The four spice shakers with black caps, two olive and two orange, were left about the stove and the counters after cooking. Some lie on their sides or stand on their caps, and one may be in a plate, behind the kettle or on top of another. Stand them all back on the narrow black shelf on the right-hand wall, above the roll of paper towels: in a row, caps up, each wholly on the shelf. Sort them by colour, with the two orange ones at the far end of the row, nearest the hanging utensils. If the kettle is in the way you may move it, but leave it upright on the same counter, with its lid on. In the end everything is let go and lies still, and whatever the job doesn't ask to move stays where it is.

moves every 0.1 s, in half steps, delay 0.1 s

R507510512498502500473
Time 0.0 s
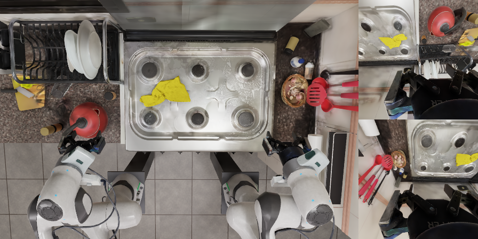C596 R589738214501587549400502499088e578698064 L413742214500588547400500501088e428698065

R511520525498504500473
R523536545496506500474
R534550564494510500492
R540560574492512498500
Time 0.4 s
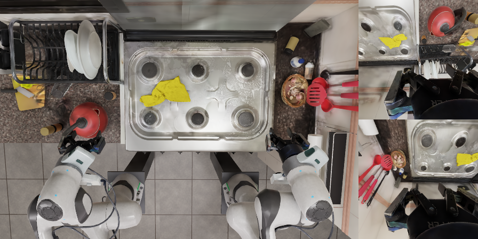C596 R589742218501587549400501499061e578694068 L413742214500588547400500501088e428698065

R547564579490514499500
R551562581488516497500
R553556581490516497500
R553552583490516497500
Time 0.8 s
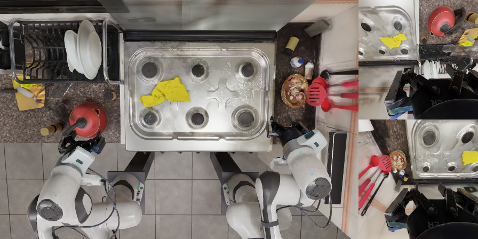C596 R594752228502590544400500504061e578684081 L413742214500588547400500501088e428698065

R553550583490514495500
R553550583490514495500
R553552585492514494500
R553554585492516494500
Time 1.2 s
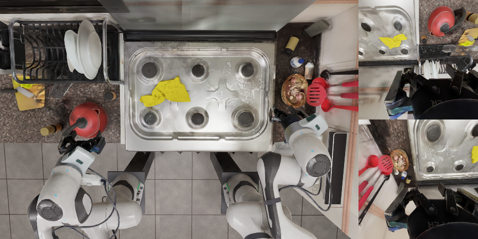C596 R599760238505591540400501510061e578676097 L413742214500588547400500501088e428698065

R553556585492516494500
R553556583492516494500
R553554585492514494500
R551554585494514494500
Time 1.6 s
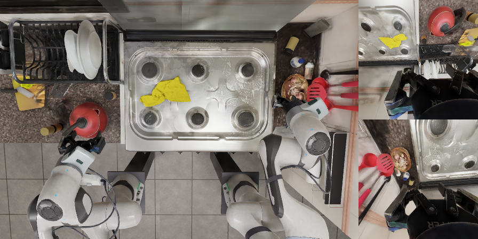C596 R604769248508593536401502516061e579672115 L413742214500588547400500501088e428698065

R551556585494514494500
R551556585494514494500
R551558583494514494500
R549558585494514494500
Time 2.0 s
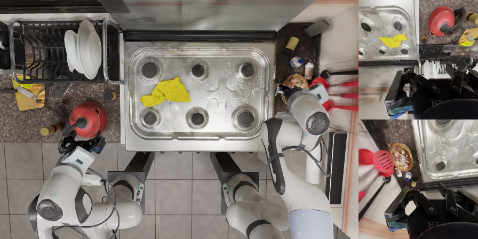C596 R610778258511594532402504521061e580672132 L413742214500588547400500501088e428698065

R549558585494514494500
R549558585494514494500
R549558585496514494500
R551560585496512494500
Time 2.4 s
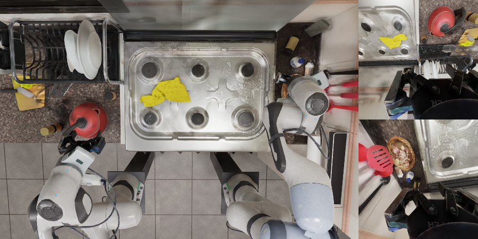C596 R615787268513595527404506527061e582675148 L413742214500588547400500501088e428698065

R551562583496512494500
R549562583496512494500
R549562583496514494500
R547562581496514494500
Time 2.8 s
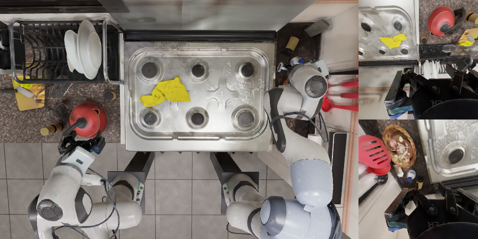C596 R620797278516596523405508531061e583681162 L413742214500588547400500501088e428698065

R547564581494514492500
R546566577494514492500
R546566575494514492500
R544566572494512494500
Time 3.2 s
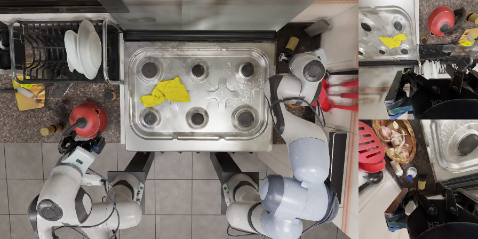C596 R625807287519596520408510537061e585689175 L413742214500588547400500501088e428698065

R540562566494512494500
R533548554496510494500
R529540544496510496500
R524534537496508496500
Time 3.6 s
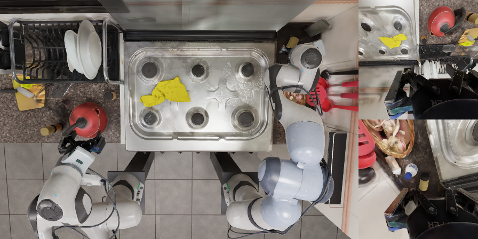C596 R629816295521596517409513540061e586697184 L413742214500588547400500501088e428698065

R522528531498508496500
R520524527498506496500
R517520521498506498500
R515518517
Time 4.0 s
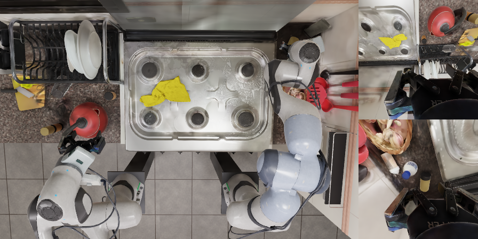C596 R631821298522596515410514541061e586702188 L413742214500588547400500501088e428698065

R515516515
R513516513
R513516511
R511514511
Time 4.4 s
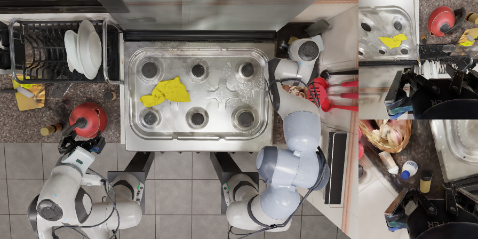C596 R632824298523596515410515542061e587705190 L413742214500588547400500501088e428698065

R509508512
R509502510
R509500510
R507498510
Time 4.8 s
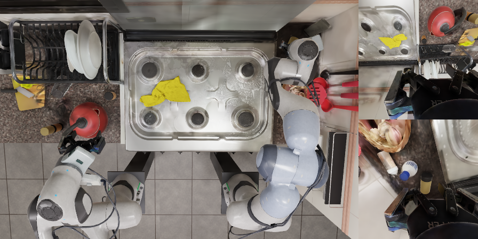C596 R632825299523596514410515542061e587706191 L413742214500588547400500501088e428698065

R506498508
R502500504
hold
hold
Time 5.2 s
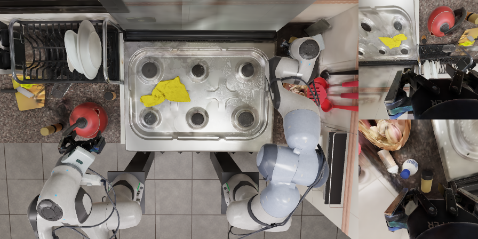C596 R633824300523596515411515543061e587706191 L413742214500588547400500501088e428698065

hold
hold
hold
hold
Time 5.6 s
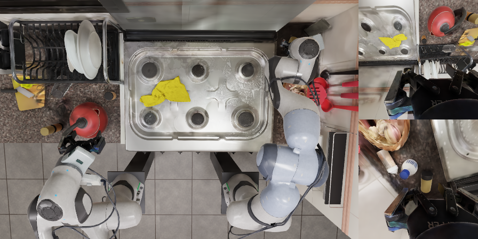C596 R633825300523596514411514543061e587707192 L413742214500588547400500501088e428698065

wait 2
R504510504
R506524508
R509536510
R511548513
R511550515
R511546517
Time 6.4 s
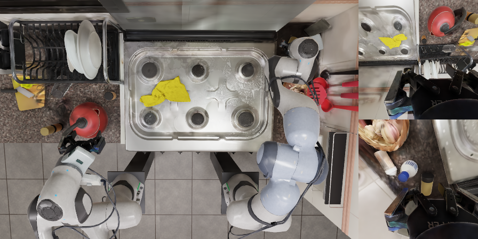C596 R634830300522597513411515543061e588710193 L413742214500588547400500501088e428698065

R509532518
R507526518
R505522516502500500500
R505518514
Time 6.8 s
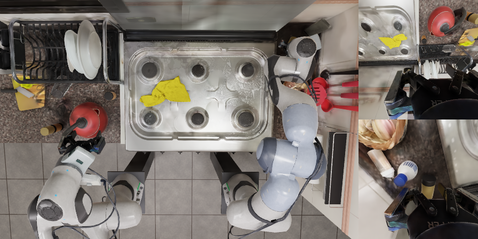C596 R635835301523597512411515543061e589714195 L413742214500588547400500501088e428698065

R503520512
R503520510
R503518510
R503518510
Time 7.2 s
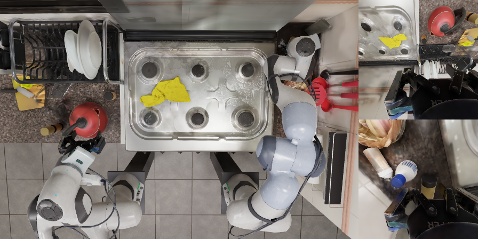C596 R635837301523597512411516543061e590716196 L413742214500588547400500501088e428698065

R503516510
R501512510
R501508510
R500504508
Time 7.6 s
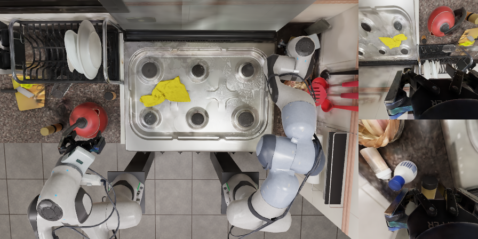C596 R636839302523597511411516543061e590717197 L413742214500588547400500501088e428698065

R500502508
R500502506
R498502504
R498502502502500500460
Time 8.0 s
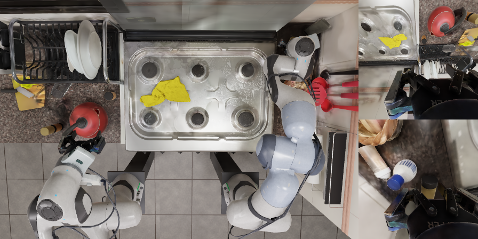C596 R636839302523596513411515543061e590718197 L413742214500588547400500501088e428698065

R498502502502500500460
R498500500502500500460
R498500498500500500460
R498500496500500500460
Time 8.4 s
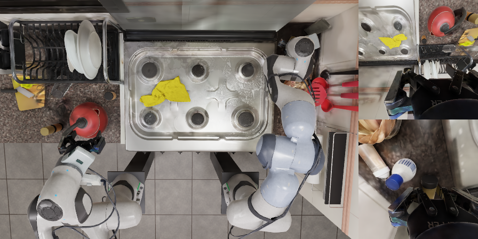C596 R636839303523596514411515543042e590718197 L413742214500588547400500501088e428698065

R498500496500500500460
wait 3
R498500496
R498500496
R498500496
R498500496
R498500496
R498500496
R498500496
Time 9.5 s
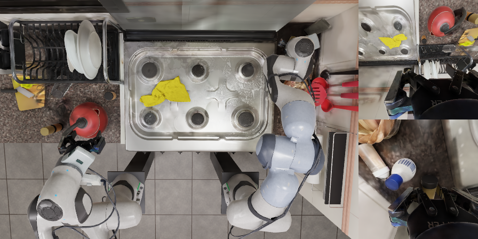C596 R636839303523596514411515543042e590718197 L413742214500588547400500501088e428698065

R500500496
R500500496
R500500496
R498470492 L492504498498498500484
R495442488496498498490 L484510497498498498484
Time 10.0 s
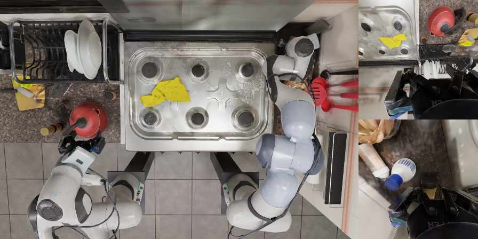C596 R636839303523596514411515543042e589717197 L413742214500588547400500501087e428698065

R495430486 L480512497496496498484
R495408476492492494490 L466518496494494498500
R496394466487488491490 L456522495492494498500
R498390456483482487490 L448526493492492498500
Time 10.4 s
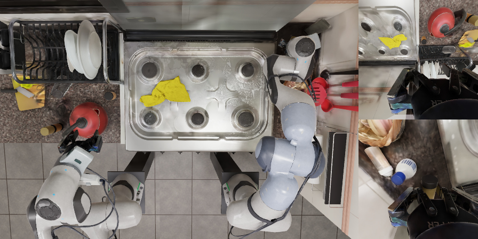C596 R634832301524596512411517542042e587712194 L410744213501589546400502499072e429697066

R501390444481478481490 L444528493490492499500
R504394434479476479490 L443530491490494499500
R506400428477476479490 L443530491490494499500
R506404422477474479490 L442528493490494501500
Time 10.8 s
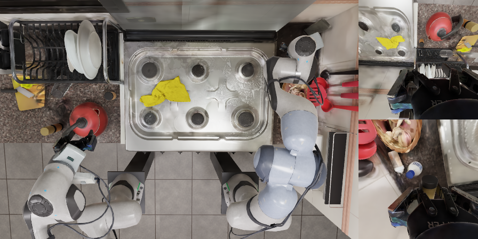C596 R633819294530595506409526532042e584703189 L404748212501590543400504495072e430695068

R507406419477474479490 L442528493490494501500
R507408419477474481490 L442526493490494501500
R507410417477476481490 L442526495490494501500
R509410415475476481490 L440524495490494501500
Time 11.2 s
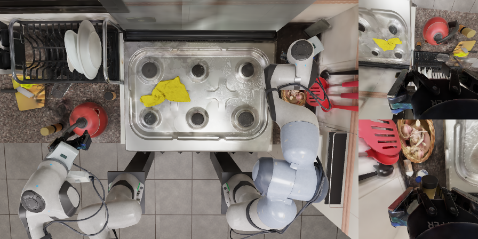C596 R632809282536593499409536519042e581694181 L398752211501592539401505491072e430693070

R511412417477476481490 L438522498490494501500
R511412417477474481490 L438520500490494501500
R511412417477474481490 L436520500490492501500
R511412417477476481490 L436520502490492501500
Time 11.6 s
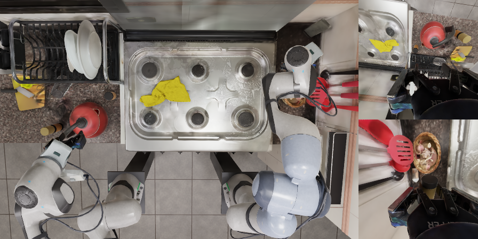C596 R632801270543590492410543506042e579687172 L391756209502594535401507486072e431690074

R513410417475476481490 L436522502492494502500
R513410417475476481490 L434522502492494502500
R515410419477476481490 L436522500490494503500
R517410419477476483490 L436522498490494501500
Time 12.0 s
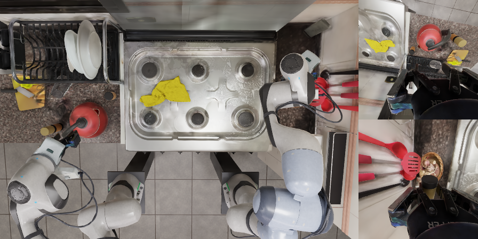C596 R631793257549586484413548491042e578681163 L385760208501595531402507482072e430687078

R517410419477476483490 L436522498490494501500
R517410419477476483490 L434522500490494503500
R520410421477476483490 L434524500490494503500
R518410421477478483490 L436524500490494503500
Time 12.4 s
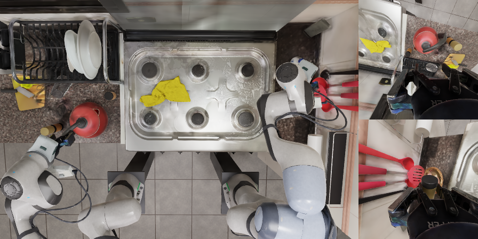C596 R631785244555581478417550477042e579676153 L378764207501596527403508477072e429683083

R520410423477478483490 L436524498490494503500
R520408423477478481490 L436524498490494503500
R520408423475478481490 L434526498490492503500
R518408425477478483490 L434526498490494503500
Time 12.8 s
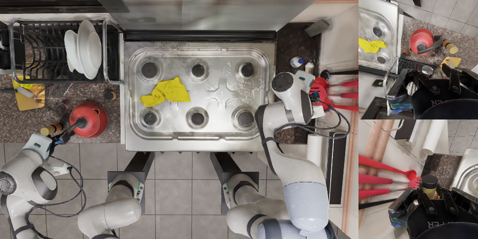C596 R631778231560575472421549463042e579673144 L372768207501597524404508473072e428680089

R520406425477478483490 L434526496490494503500
R522406425477478483490 L434526496490494503500
R522406425477478483490 L436526496490494503500
R522406425477480483490 L436528496490494503500
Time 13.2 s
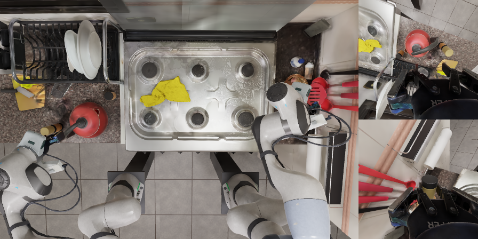C596 R631771218565568466426545450042e581672134 L365772206501598520405508469072e426677095

R524404425477480483490 L436528496490494503500
R524404427477480483490 L436528496490494503500
R526406426477480483490 L436528496490494503500
R526406424477480483490 L436530496490494505500
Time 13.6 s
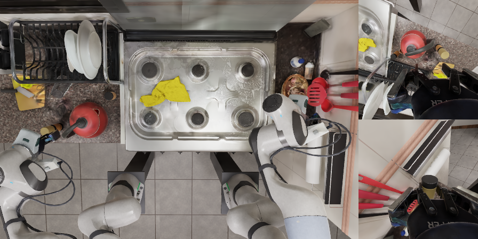C596 R632764205569561461431539438042e582671123 L359777205501599516407507464072e424675101

R528406424477482483490 L438530496490494505500
R528406424477482485490 L438532496488494503500
R530404424477482485490 L438532496488494503500
R532406426477482485490 L438532496490494503500
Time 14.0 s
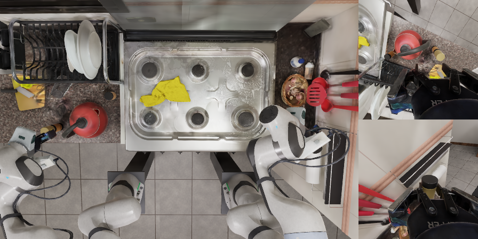C596 R633758192573553457436529429042e583672113 L353781204501599512409506460072e421673108

R534406424477484483490 L440534497490494503500
R536408422477484483490 L442534497490494503500
R538408422477486483490 L444534497490494503500
R544410421477486485490 L446536499492494502500
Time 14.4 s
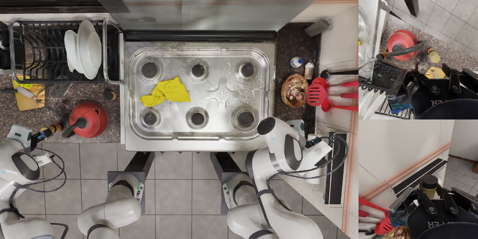C596 R635751179577544453441519421042e585675102 L346787203500600508410503456072e418672116

R550412421477486485490 L448538499492492500500
R554414421477488485490 L450540499492492500500
R568424424477490485490 L454542503494492500500
R576434432479490485490 L460540504494494500500
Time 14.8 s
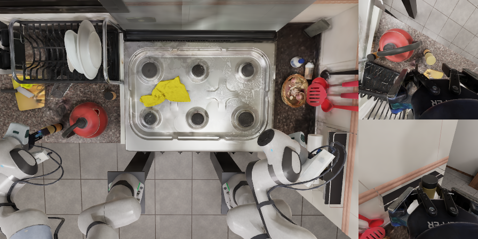C596 R640746167580535451446507416042e586679092 L341792201499600504412501452072e415672123

R579442441481492485490 L464536504
R570446454485494487490 L470528504
R562450470491496486490 L476522505
R557452485497498488490 L480516505
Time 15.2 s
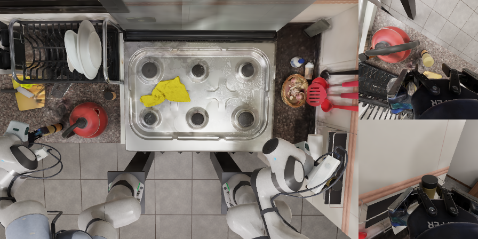C596 R648746159582529450449498414042e586682085 L338798201499600501413499451072e414672129

R556454495501498488490 L484512505
R552456501503498490490 L484508505
R550454501503498490490 L484508505
R546454501501498490490 L486506505
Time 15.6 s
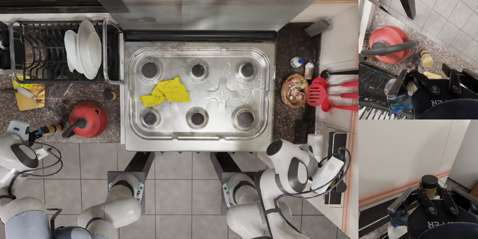C596 R652747158582528450449497414042e586683084 L338799201499600501413499451072e413672131

R546452503501498488490 L486508505
R544452503501498488490 L486508505
R542452504503498488490e493506490 L486508505
R540450506503498488490e493504490 L486506505
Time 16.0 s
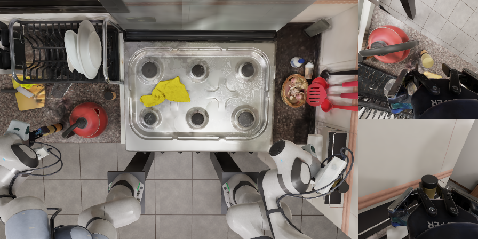C596 R655748157582528450449496414042e586683084 L338800201499600501413499451072e413672132

R534450506503498488490 L488504505
R531448508503498488490 L488502505
R529446508503498488490 L488502505
R527446511503498488490 L490502505
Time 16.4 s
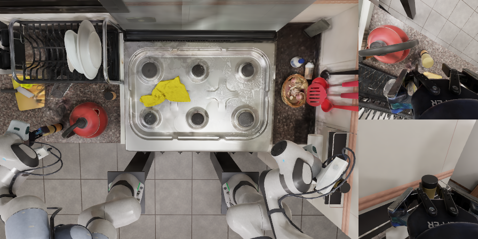C596 R656748157582528450449496414042e586683083 L337800202499600502413500451072e412673133

R527446511503498488490 L492502502
R522452507503500490490 L496502502
R516462501502500494490
R508474500
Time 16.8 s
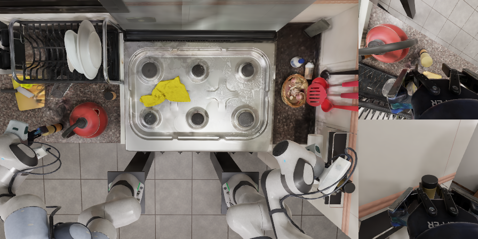C596 R659743158584524451450499414042e586683083 L336801202499600502413500451072e412673134

R502486498
R498496498
R496500498
R496502498
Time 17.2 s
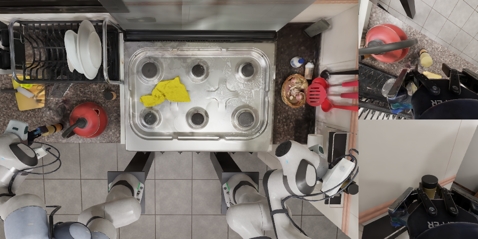C596 R659741158584524451450500414042e585683083 L336801202499600502413500451072e412673134

R498504498
R498504496
R498504496
R498502498
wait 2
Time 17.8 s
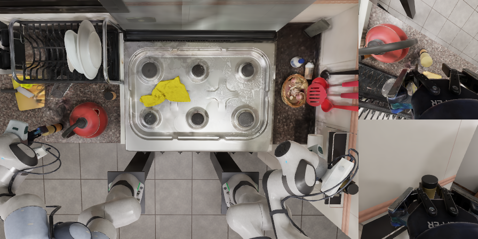C596 R659742158584524451450499413042e585683082 L336801202499600502413500451072e412673134

hold
R504508500 L502510502
R508518500500500498490 L504524502
R510528499 L504538502
R514538501500502496490 L504550500
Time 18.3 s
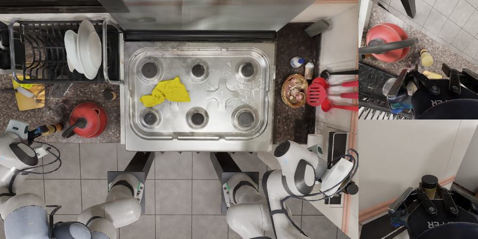C596 R659742158584523451450499413042e585684082 L336802203499600503413501451072e412673135

R514544503 L504556498
R514544507502502494490 L502554498
R513536509502502494490 L502540496
R513534511500502494490 L502534496
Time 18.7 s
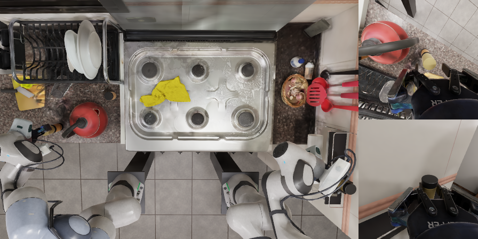C596 R660746157585522452451499413042e585683083 L336808203499600502413500451072e410674140

R513532513 L502530496
R513530513 L504526498
R513530513500504496490 L504528496
R513530511502504496490 L504528496
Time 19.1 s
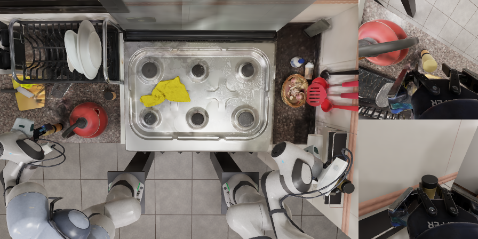C596 R660749157585522452451499413042e586683084 L336811203499600502413500451072e410675143

R513528511502504496490 L506526496
R511528511502504496490 L506524498
R511526511 L506524498
R511524511 L506520498
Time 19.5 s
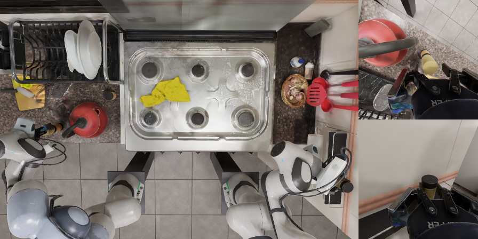C596 R660750157585522452451499413042e586682085 L336813203499600502413500451072e409675145

R511520511 L506516498
R511518511 L506512498
R511518511 L508510500
R511518511 L506508500
